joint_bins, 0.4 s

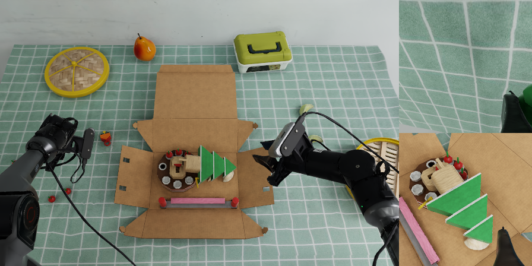R joints 1 73 -48 57 48 -84, 301 -154 196, 46 63 -62, 81 -59 0, 35. L joints 2 103 -65 35 46 72, 374 404 62, 21 44 -87, -98 9 -19, 22. Camera 0 -3 851, 47 0 -88, 0 -100 0

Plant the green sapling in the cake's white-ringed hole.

128 128 128 128 128 128 90 113 114 152 124 83 78 39
